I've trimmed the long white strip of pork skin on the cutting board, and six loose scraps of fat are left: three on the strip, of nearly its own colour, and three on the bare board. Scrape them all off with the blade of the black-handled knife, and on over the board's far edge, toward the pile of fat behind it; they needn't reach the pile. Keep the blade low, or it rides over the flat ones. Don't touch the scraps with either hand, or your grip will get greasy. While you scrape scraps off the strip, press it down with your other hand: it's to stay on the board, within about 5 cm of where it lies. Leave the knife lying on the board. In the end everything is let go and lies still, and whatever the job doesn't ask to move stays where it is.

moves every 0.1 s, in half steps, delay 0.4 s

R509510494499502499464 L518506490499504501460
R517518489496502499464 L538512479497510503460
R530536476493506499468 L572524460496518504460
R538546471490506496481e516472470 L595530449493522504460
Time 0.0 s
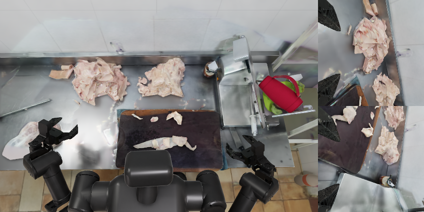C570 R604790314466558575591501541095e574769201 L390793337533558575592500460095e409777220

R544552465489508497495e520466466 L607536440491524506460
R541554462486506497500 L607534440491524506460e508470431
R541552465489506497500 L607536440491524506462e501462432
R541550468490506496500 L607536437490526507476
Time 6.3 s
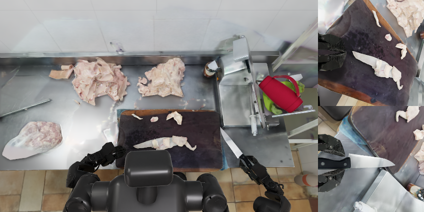C570 R621816293478570568571464561032e583749186 L461814299556575536554501416000e406760195

R424466560524466471490
R424466560527466471490e518496507
R423470559530466473490e524496510
R419480549527464476490
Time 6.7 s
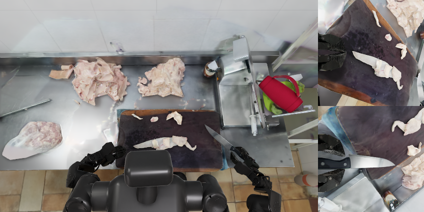C570 R608811304478565573544440567032e583748185 L461814299556575536554501416000e406760195

R419486546531466480490
R420486547537466483490
R420492545537466486490
R422492546538466488490e519534543
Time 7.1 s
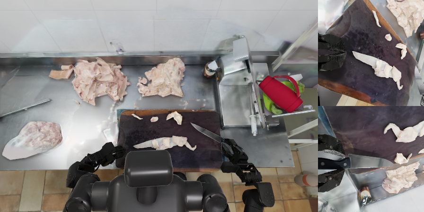C570 R593807314471554579515421560032e585751188 L461814299556575536554501416000e406760195

R423494545538466488490e519534548
R425500540535466488490
R439514535533472490490
R452526531531478492490
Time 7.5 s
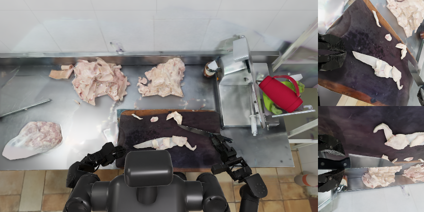C570 R578807322457537583494408538032e587757195 L461814299556575536554501416000e406760195

R469528522521486496490
R479522515516490499490
R491508508508494500490
R496498504
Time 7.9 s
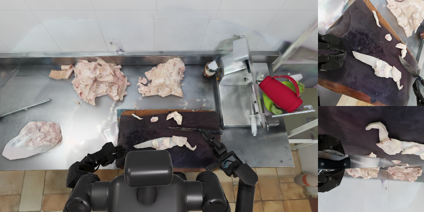C570 R568812327446525581482403517032e589763203 L461814299556575536554501416000e406760195

R497492503
R497494503
R497494503
R499494501
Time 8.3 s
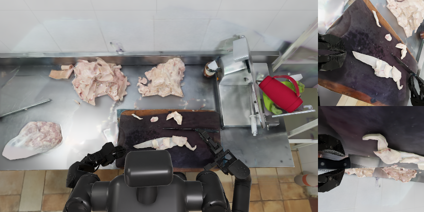C570 R565815328443520580481402511032e589766207 L461814299556575536554501416000e406760195

R499496501
hold
hold
hold
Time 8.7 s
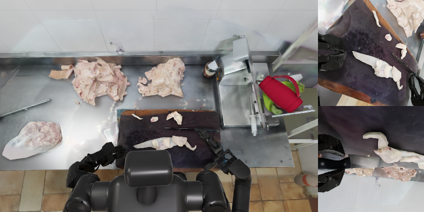C570 R565815329443520579481402510032e589766207 L461814299556575536554501416000e406760195

R498506513
R498514527500498497490
R498514544
R498506558
R497500568
R496498574
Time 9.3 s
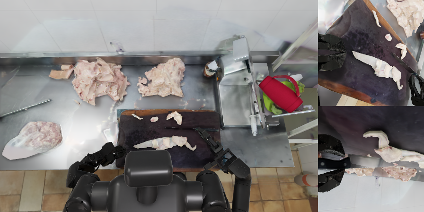C570 R565816331442520579480402510032e590767210 L461814299556575536554501416000e406760195

R498498575
R498498575 Le513504493
R496494574 Le514504494
R496488574500502500490
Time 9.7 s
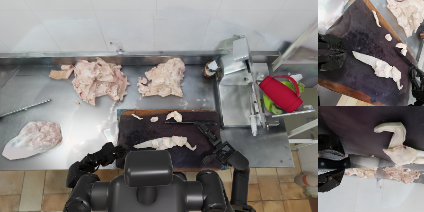C570 R564817343442521579480403510032e591771220 L461814299556575536554501416000e406760195

R495474572501506501490
R495464572503508503490
R495460564503508503490
R497460557503508503490
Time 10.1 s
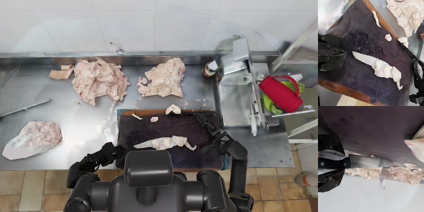C570 R564816358443521579480403511032e591774232 L461814299556575536554501416000e407761194

R504460499501504501490
R510462445501498501490e520482444
R526486396e526468407 L513506504e514512503
R532506373 L524510510e514520511
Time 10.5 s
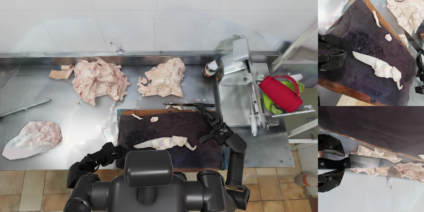C570 R563808369447519582482402511032e591775235 L461814299556575536554501416000e408761195

R532514362494498497490 L547516516
R531510363 L556522523
R532508365 L565524523
R532510365497500497490 L565524526
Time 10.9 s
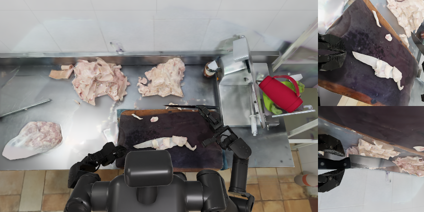C570 R568803350445518582482402509032e592770222 L464816300556575536554501416000e409764197

R534512363 L563524525
R534508363496500499490 L563524525
R532508365e491426422 L545520517
R531508369496500499490e491422431 L527516510
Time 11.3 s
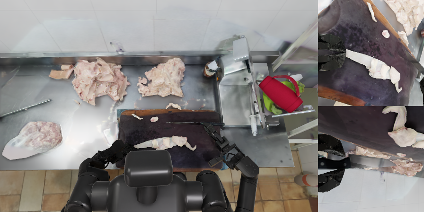C570 R573802325444518581481402508032e591760203 L475821305556575536554501416000e412771205

R522532408 L508516506
R513550448 L501514501
R506546480 L499514501
R501538493 L497516500
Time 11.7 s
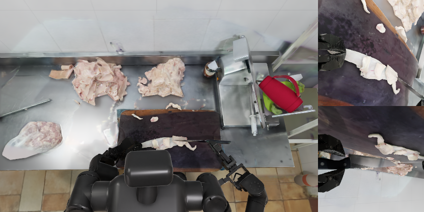C570 R578802303443518580480402508032e589752191 L483824307556575536554500416000e415775210

R501520501 L497510500
R499508501 L496510499
L496508499
L496508499
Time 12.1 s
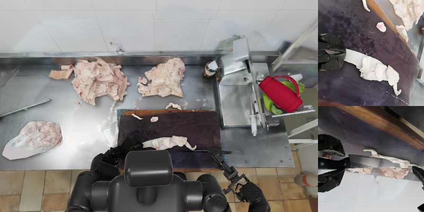C570 R580811296444520580480403510032e589748188 L484826308557574536553501415000e416776210

L496508499
L496506499
L496506499
L496506499
L496506499
L496506499
L496506499
L496506499
L496506499
R498508513500504500490 L496506499
R498514524501506499490 L496506499
R498510544 L496506499
R498504558 L496506499
R497496568 L496506499
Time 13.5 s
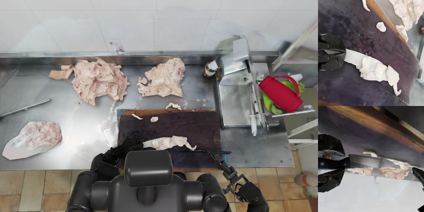C570 R580812297445520581480403510032e589750190 L484827308557574536553501415000e416776210

R497496568 L496506499
R498496569501500501490 L496506499
R498496569e522520540 L496506499
R498496569501502499490e517518537 L496506499
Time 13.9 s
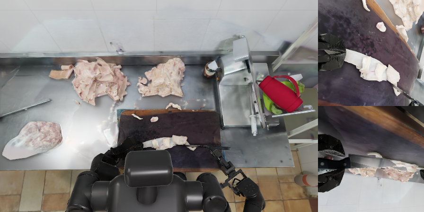C570 R579814307446520582480403511032e589755194 L484827308557574536553501415000e416776210

R498498566501504499490 L494506497
R497496554 L494506497
R500496542500504500490 L496506499
R501496521 L496508499
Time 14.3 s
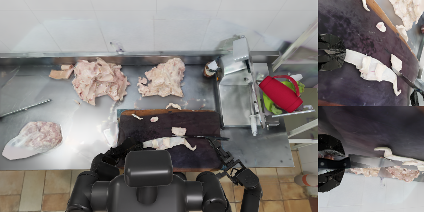C570 R579814322448520583480403511032e592761202 L484827308557574536553501415000e416776210

R500496508 L496506499
L496506499
L496506499
L496506499
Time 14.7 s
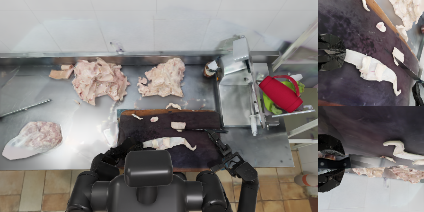C570 R579814328449520584480403511032e592763206 L484827308557574536553501415000e416776210

L496506499
L496506499
L496506499
L496506499
L496506499
L496506499
L496506499
L496506499
R496500490500502500490 L496506499
R490498479501506499490 L496506499
R481504463500508500490 L496506499
R475508455500510500490 L496506499
R475516466500510500490 L496506499
R475522480499510501490 L496506499
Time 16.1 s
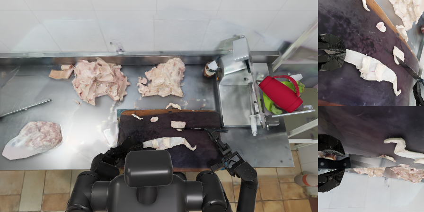C570 R578813327451519585480403510032e589763204 L484827308557574536553501415000e416776210

R484516513499510501490e492500494 L497506497
R495510538499512501490e507504510 L496506499
R508504554500508500490 L496506499
R516502562500506500490 L496506499
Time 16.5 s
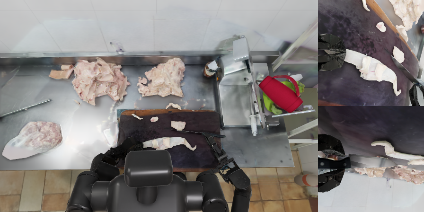C570 R573816323458519589481403512032e583763198 L484827308557574536553501415000e416776210

R528498571500508500490 L496506499
R528498571501508499490 L496506499
R528498571503508500490e524518547 L496506499
R528498571501508501490e525514548 L496506499
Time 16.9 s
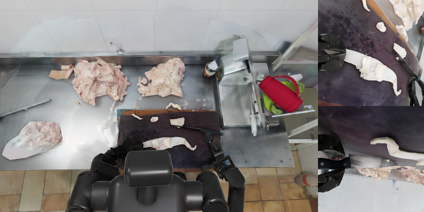C570 R576817333464520591482403514032e583766202 L484827308557574536553501415000e416776210

R523500570499506499490 L496506499
R522498571501506499490 L496506499
R523496572 L497506497
R523496572 L496506499
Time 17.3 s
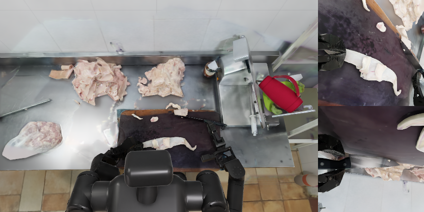C570 R582817347470519593483403515032e585770212 L484827308557574536553501415000e416776210

R515474550 L496506499
R504452527500498500490 L496506499
R475450471500490500490 L496506499
R455458429500486497490 L496506499
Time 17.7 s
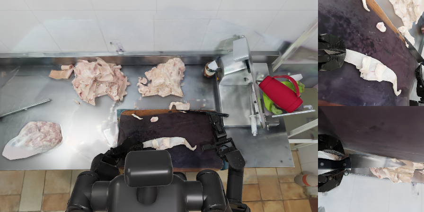C570 R586817359473519594484402515032e587773219 L484827308557574536553501415000e416776210

R442480395497484497490 L496506499
R436486383497484500490e499450405 L496506499
R436494378497484500490e494444405 L496506499
R437502376496486499490 L496506499
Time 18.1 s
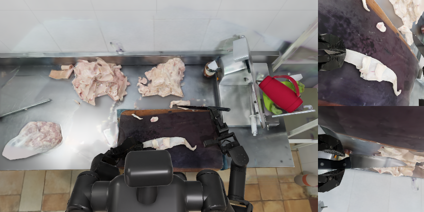C570 R581807356468518593483402513032e589771217 L484827308557574536553501415000e416776210

R439506375496488499490 L496506499
R437506376497490500490 L496506499
R439508375497490500490 L497506497
R439508375496490501490e488414428 L496506499
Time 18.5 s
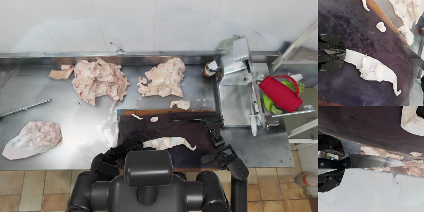C570 R569803334458518589481402511032e587762200 L484827308557574536553501415000e416776210

R439508378496490501490e498408438 L496506499
R432512376494486500490 L496506499
R457532416494492500490 L496506499
R482550459 L496506499
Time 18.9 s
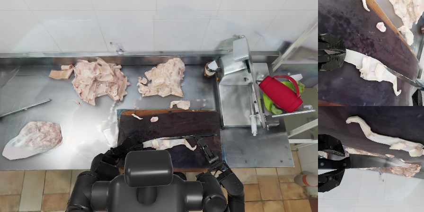C570 R555803309451517585480402508032e581748184 L484827308557574536553501415000e416776210

R496548487e522508514 L497506497
R497536497e531508517 L497506497
R493520496 L496506499
R494508497 L496506499
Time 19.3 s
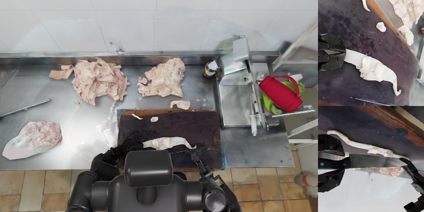C570 R548808295447520583479403510032e580740179 L484827308557574536553501415000e416776210

L496506499
L496506499
L496506499
L497506497
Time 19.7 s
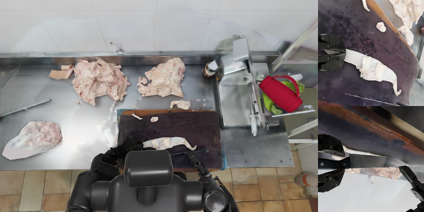C570 R548812295447519583480403510032e581741180 L484827308557574536553501415000e416776210

L497506497
L494506497
L494506497
L497506497
L497506497
L496506499
L494506497
R501504501500510500490 L494506497
R503506503499520499490 L497506497
R498508516497526500490 L497506497
R500506528497528500490e475504491 L496506499
R498502547500520500490e507516510 L494506497
R490500552501508501490 L494506497
R492498566 L497506497
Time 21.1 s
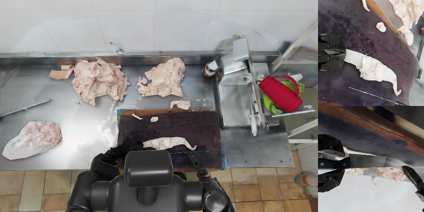C570 R548814296457521588479403513032e578742179 L484827308557574536553501415000e416776210

R499496574e531544540 L497506497
R498494578e539542546 L496506499
R494494576 L494506497
R494494576 L494506497
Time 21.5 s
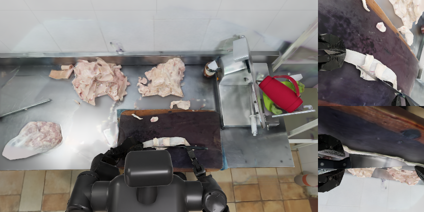C570 R548815306466522591481403516032e577746181 L484827308557574536553501415000e416776210

R495494578503496500490 L497506497
R495494564e519536545 L497506497
R497494551 L494506497
R497496525 L494506497
